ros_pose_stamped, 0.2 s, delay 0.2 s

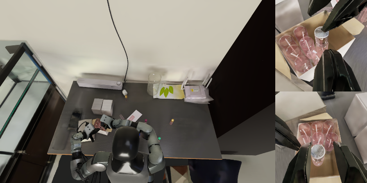R 264 220 114, 21 80 -57, 97 -25 0, 28. L 224 247 90, 58 -62 -52, -74 -67 -2, 0. Camera -114 -42 1103, 56 3 -83, 7 -100 1
right_pose: {position: {x: 0.2645, y: 0.2201, z: 0.1140}, orientation: {x: -0.700, y: -0.542, z: -0.369, w: 0.284}}
right_gripper: {position: 0.0282}
left_pose: {position: {x: 0.2245, y: 0.2466, z: 0.0903}, orientation: {x: 0.795, y: -0.360, z: 0.450, w: 0.189}}
left_gripper: {position: 0.0000}

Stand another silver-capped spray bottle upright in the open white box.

right_pose: {position: {x: 0.2878, y: 0.1739, z: 0.1210}, orientation: {x: -0.628, y: -0.615, z: -0.369, w: 0.302}}
right_gripper: {position: 0.0275}
left_pose: {position: {x: 0.2215, y: 0.2476, z: 0.0855}, orientation: {x: 0.803, y: -0.353, z: 0.440, w: 0.192}}
